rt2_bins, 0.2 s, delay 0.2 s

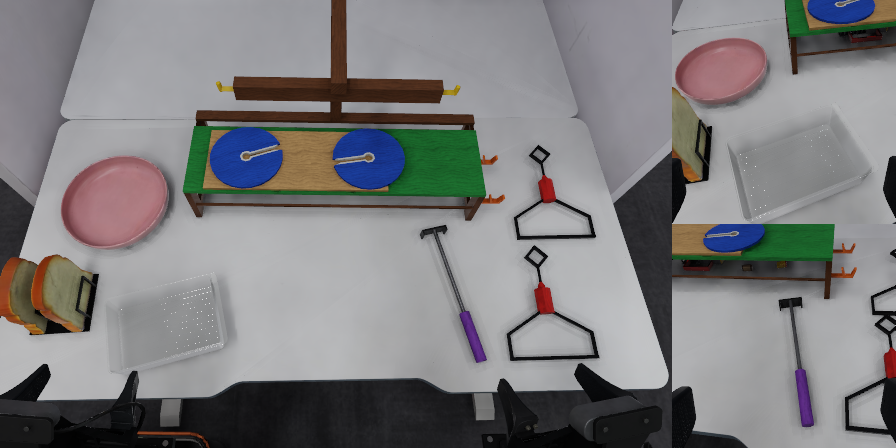R 96 -266 243, 84 18 -51, 17 -98 -7, 100. L 104 297 250, 87 -3 -50, -8 -99 -8, 100. Camera 13 6 849, 45 -2 -89, -1 -100 2

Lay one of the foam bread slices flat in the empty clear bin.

0 128 128 128 128 128 128 0 147 141 121 134 153 144 140
